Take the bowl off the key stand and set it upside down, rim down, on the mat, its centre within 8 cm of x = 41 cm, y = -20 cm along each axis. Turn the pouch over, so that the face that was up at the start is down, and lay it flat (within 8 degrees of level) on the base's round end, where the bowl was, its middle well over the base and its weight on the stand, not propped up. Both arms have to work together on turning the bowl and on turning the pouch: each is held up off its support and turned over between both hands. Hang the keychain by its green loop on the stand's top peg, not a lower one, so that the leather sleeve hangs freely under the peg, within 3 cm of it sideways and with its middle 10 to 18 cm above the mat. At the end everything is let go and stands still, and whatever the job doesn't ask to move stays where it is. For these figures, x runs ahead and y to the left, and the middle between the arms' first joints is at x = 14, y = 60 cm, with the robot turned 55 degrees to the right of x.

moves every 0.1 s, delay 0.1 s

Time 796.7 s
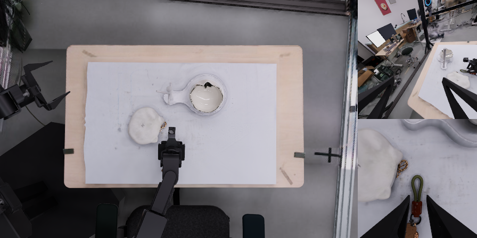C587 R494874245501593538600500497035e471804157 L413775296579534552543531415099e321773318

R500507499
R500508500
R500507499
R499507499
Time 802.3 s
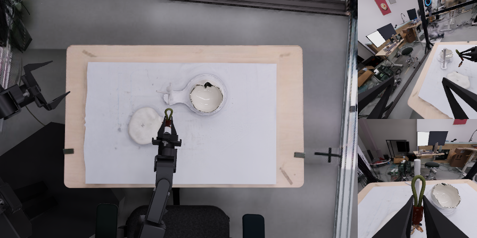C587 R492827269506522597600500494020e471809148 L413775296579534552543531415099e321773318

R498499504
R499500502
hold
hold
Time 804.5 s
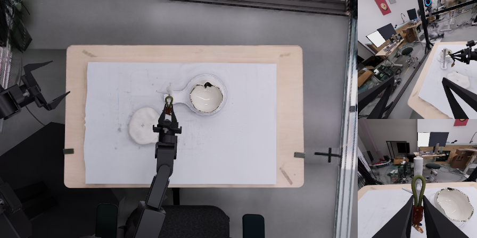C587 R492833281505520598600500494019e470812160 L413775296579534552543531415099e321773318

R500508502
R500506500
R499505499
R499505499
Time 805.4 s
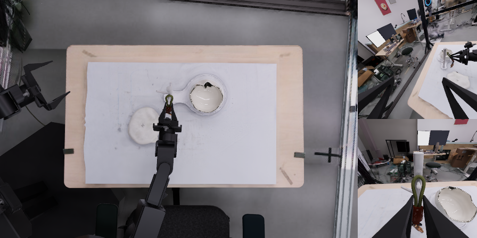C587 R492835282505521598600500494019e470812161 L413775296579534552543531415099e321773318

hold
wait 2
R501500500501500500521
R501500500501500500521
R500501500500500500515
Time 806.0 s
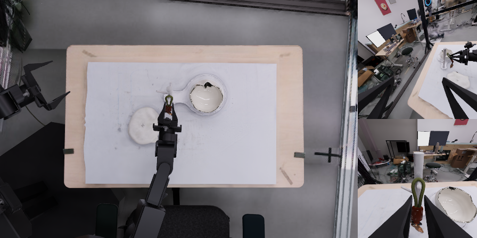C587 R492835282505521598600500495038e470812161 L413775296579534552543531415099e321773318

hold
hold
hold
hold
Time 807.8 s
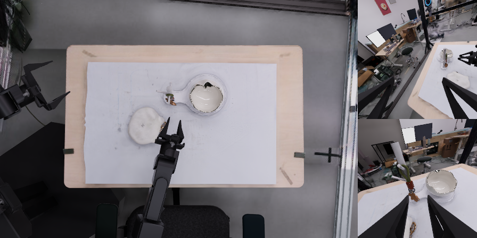C587 R500840266526527593592522468039e470817149 L413775296579534552543531415099e321773318

R506502510503519521500
R501502514503517521500
R505502512502518521500
R509502510502519521500
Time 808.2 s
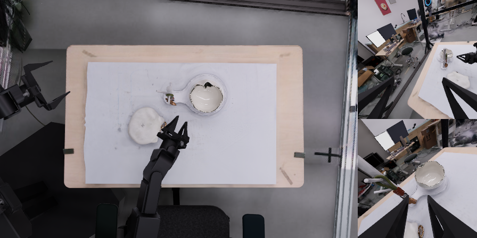C587 R505843268545539580564548440039e469822156 L413775296579534552543531415099e321773318

R512502510502520521500
R515505508502521522500
R517505507502521522500
R518505507502522522500
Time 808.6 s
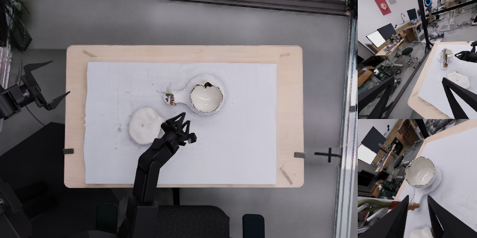C587 R510847270553552567532561428039e467824166 L413775296579534552543531415099e321773318

R518505507501522522500
R518502508502522522500
R518498507502521519500
R517501505502519518500
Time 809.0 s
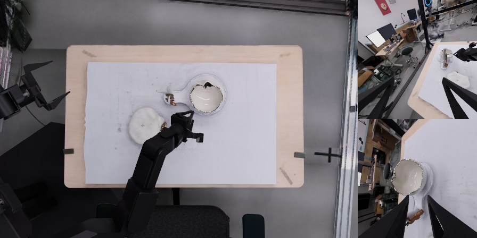C587 R517851272554568549487564425039e463823181 L413775296579534552543531415099e321773318

R511502504501513514500
R508501502501509510500
R504499501501505506500
R501497502501502503500
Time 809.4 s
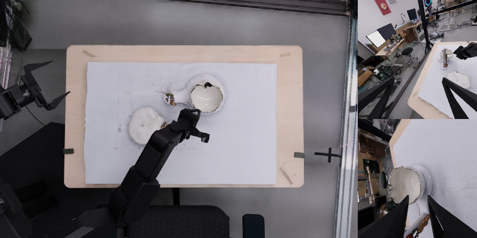C587 R520853272551574543472562427039e461819187 L413775296579534552543531415099e321773318

R499495503
R498493505
R498493505
R498493505
R498493504
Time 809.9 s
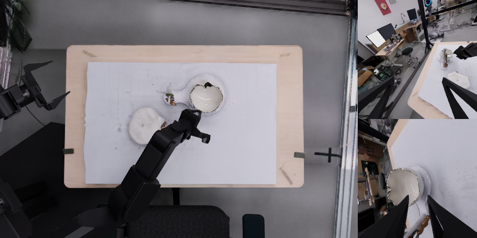C587 R520852272551574543472562427039e461819188 L413775296579534552543531415099e321773318

R499496502
hold
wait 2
R502504502
R503509503500499500500
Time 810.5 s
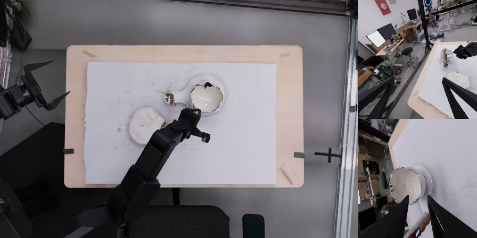C587 R520852273551574544472563428039e461818189 L413775296579534552543531415099e321773318

R506520505500498500500
R510528505499498500500
R510533502497499500500
R510530499496500500500
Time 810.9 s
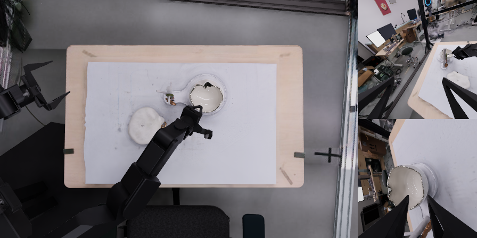C587 R522860277548573549474565429039e459817192 L413775296579534552543531415099e321773318

R508523499497500499500
R508519499497501499500
R505516498
R504513497497501500500
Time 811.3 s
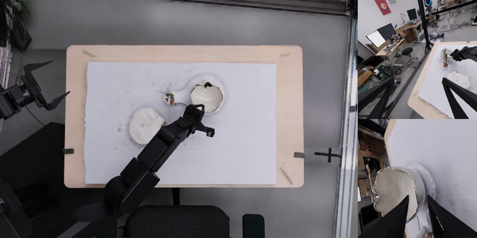C587 R524866279548573548473565428039e457815197 L413775296579534552543531415099e321773318

R504509495498500499487
R503507492497501499487
R501506492498500498481
R500505493499499498490
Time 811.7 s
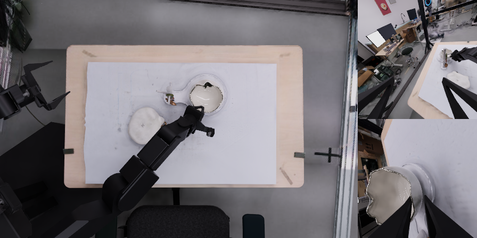C587 R524866279548574547473564428021e456815197 L413775296579534552543531415099e321773318

R501509490499499499488
R501510490499500500493
R501510491499500500494
R501508493
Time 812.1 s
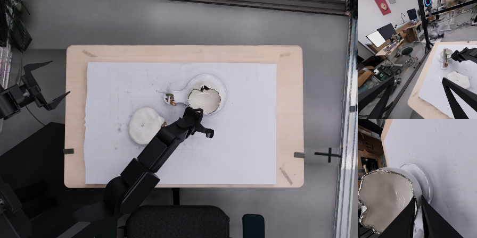C587 R524868277548574547474564427011e457818195 L413775296579534552543531415099e321773318

R501506494499500499489
R502505495499500499489
R503502496500500499492
R503502496500500499492
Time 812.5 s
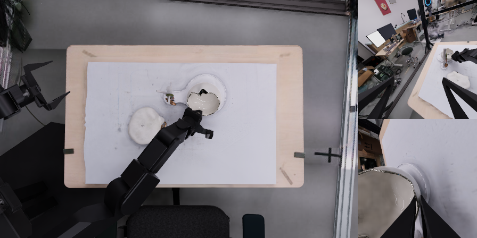C587 R523869276548574547474563427009e458820194 L413775296579534552543531415099e321773318

R503502496500500499492
R502502497
R502502497
R501502498
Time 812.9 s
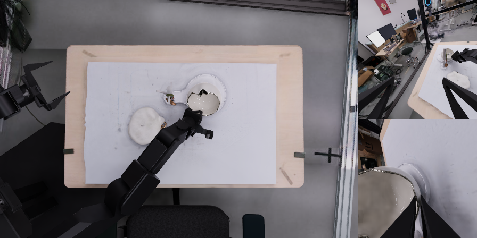C587 R524869275549574547474564427008e458820193 L413775296579534552543531415099e321773318

R501501498
R501501498
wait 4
R500496500 L500502499499501500500
R500492501 L501503498498502500500
R500484497500498498492 L501507496496504501500
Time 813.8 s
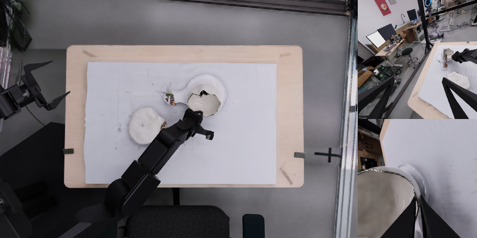C587 R524869275549574546474563427008e459821191 L413775296579534551542530414099e321773318

R499477494500496497492 L501509494494505501500e492501500
R501468486499491492492 L500511493492507500500e490505501
R498464481498487488492 L499511492493508500500
R496459475497482483492 L500513490491509499500
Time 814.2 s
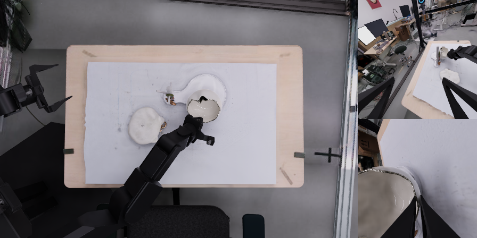C587 R524865266548574546481560422008e463823180 L414779293583539539533521408099e319777319

R493462470496479482492 L501519489489510501500
R490467467494478481492 L501518488488511501500
R488470467494478481492 L501515489488511499500
R481471476494477482492 L501516490488510500500
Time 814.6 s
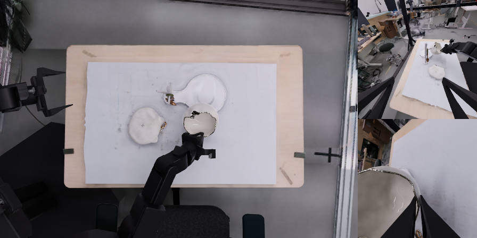C587 R523855248550567554520552417008e469821156 L416787286588546514514504401099e316787321

R477473483494478482492 L501518491488510501500
R471473493494478483492 L502515492489510500500
R467470500494478483492 L503516495488509500500
R465467506495478482492 L503516495487509501500
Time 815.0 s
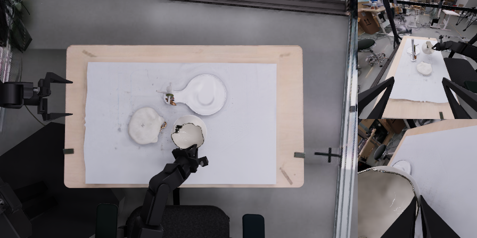C587 R514850242548563561553535423008e470815141 L417794279588547491496488401099e313795322

R464469507495478482492 L503516495487509501500
R463473505494478483492 L504516496488508500500
R464474503494479483492 L503517496488508501500
R466473502495480483492 L503518494488509502500
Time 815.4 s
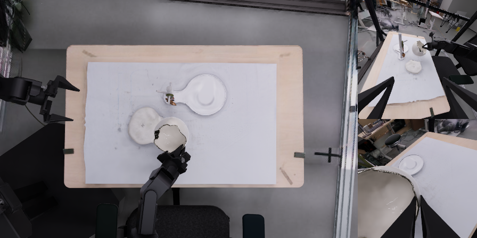C587 R502844242543560568576517437008e470809135 L418800275585545472483474405099e312801322

R466473502495480483492 L504516495488509501500
R466474503494480483492 L505517496487509501500
R466475503494480483492 L505518496487509502500
R465474504494480483492 L505518494487509502500
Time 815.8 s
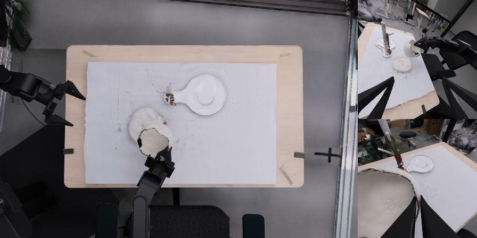C587 R490838242536558573591493460008e470802131 L419807270578540452469459414099e311807322

R465475504494480483492 L506517493487509501500
R465474505495480483492 L507518490487510501500
R465475505495480484492 L507518491487510502500
R465475505494480483492 L508517491488509502500
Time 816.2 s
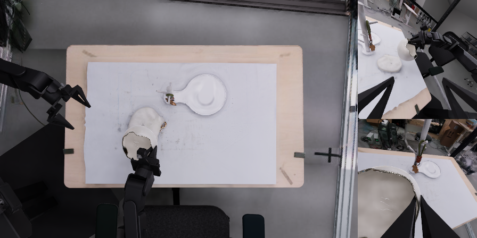C587 R474831243526559576594468493008e469794129 L420814265568530433456444430099e314815321

R466475505494481483492 L508518491489508502500
R465474506495481483492 L508517489491508502500
R463475507495480483492 L509517489492506502500e517524496
R462476508495480483492 L509512490494504502500e516522496
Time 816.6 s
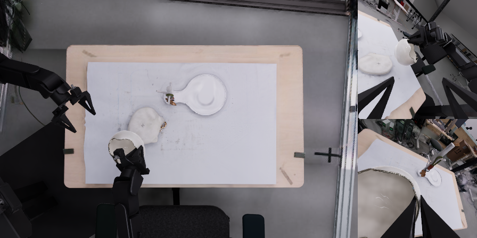C587 R462825243519562576584449521008e468786130 L422819261561524424450437441099e319821320

R461476510495480483492 L508508490495503501500
R466479509495482485492 L508502493
R471480508496484487492 L507501495
R480484506498489490492 L505502496
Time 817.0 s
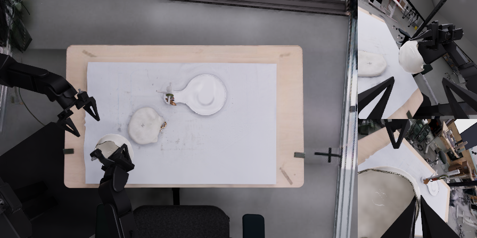C587 R450819244512565575567439542008e468780134 L424820257558521422449434444099e323825319

R486487505499493492492 L504502497
R491492504499496495492 L503502498e504509497
R495493505500498497492 L503502498e504508498
R497493504 L502500498
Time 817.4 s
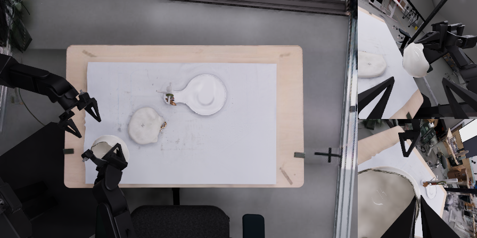C587 R448818244511566575562437546008e467777135 L425821257559521422449434444099e324826319

R498493504
R498493504
R498493504
R498495503
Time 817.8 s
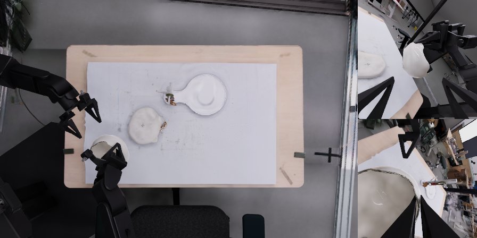C587 R448817245512565575562436546008e467777136 L425821257559521422449434445099e324827319

R499498502
hold
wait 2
L502501498
L503501494499500500500
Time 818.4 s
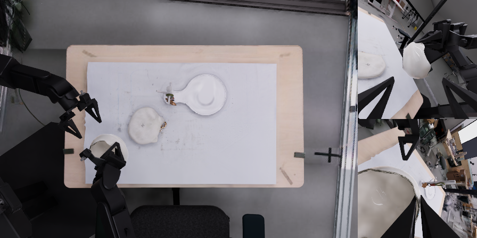C587 R448817245512565575561436546008e467776136 L425821257559521422449434444099e326828319

L508502485498500500500
L511504478498500500500
L513507474
L513510473e524515492
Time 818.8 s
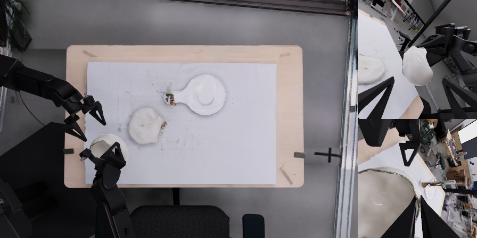C587 R448817245512565575561436546008e467776136 L431822251561519423450434444099e332831317

L513510478e522514492
L512510483
L510509493
L507509496
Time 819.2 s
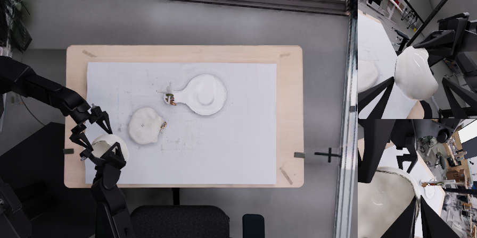C587 R448817245512565575561436546008e467776136 L435824246560518422448434445099e338834315

L503508497
L501506498
L500505498
L499505498
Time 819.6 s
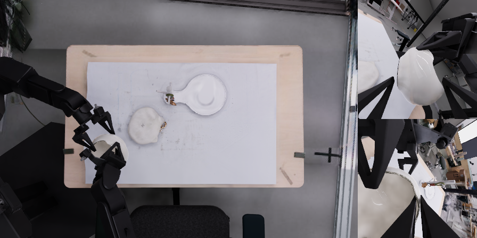C587 R448817245512565575561436546008e467776136 L436824245560518422449434445099e339835315

L499505497
L499504498
L499502499
hold
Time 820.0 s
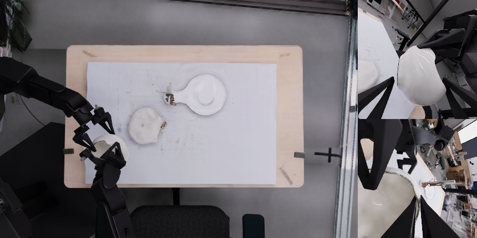C587 R448817245512565575561436546008e467776136 L436826245559519422449433445099e339835315

hold
L500500500500500500460
L500500500500500500460
L500500500500500500460
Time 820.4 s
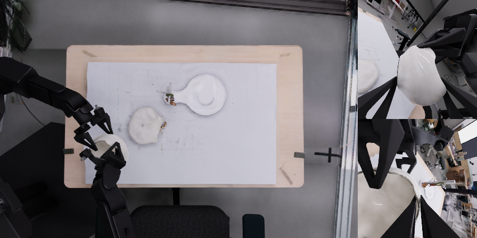C587 R448817245512565575561436546008e467776136 L436826245559519422449433445086e339835315

L500500500500500500460
L500500500500500500460
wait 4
R500500500500500500527
R500500500500500500527
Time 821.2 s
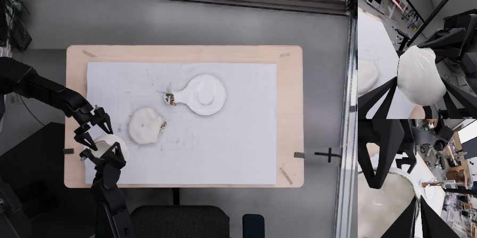C587 R448817245512565575561435546020e467776136 L436826245559520422450433445086e339835315

R500500500500500500523
R500501499500500500505 L500496501
L501494501
L501494502
